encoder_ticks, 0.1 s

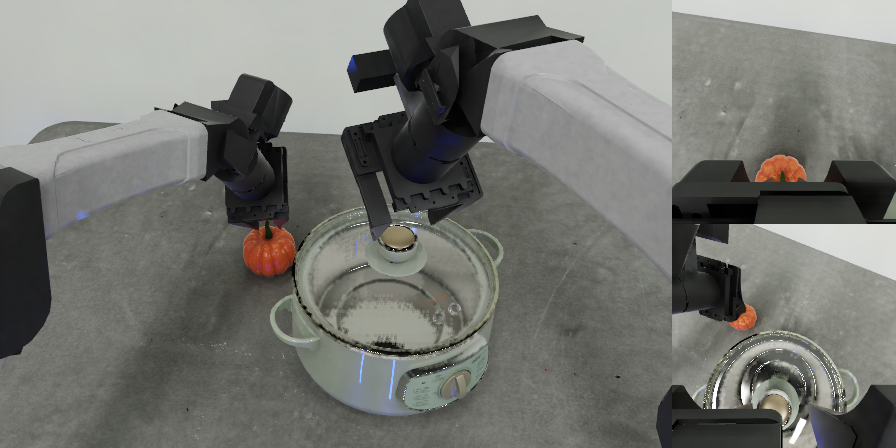R joints 26 110 109 -56 0 1, 406 -99 205, 49 24 -84, 43 -90 0, 67. L joints -24 136 118 -36 -14 -26, 533 86 78, 62 -2 -78, 8 -99 8, 30. Camera -33 -61 601, 74 6 -67, 8 -100 0
2348,3299,3286,1416,2053,2056,67,1774,3594,3392,1639,1893,1755,30

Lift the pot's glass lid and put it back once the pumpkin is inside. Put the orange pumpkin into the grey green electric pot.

2357,3297,3232,1448,2058,2058,68,1778,3599,3384,1664,1889,1753,30
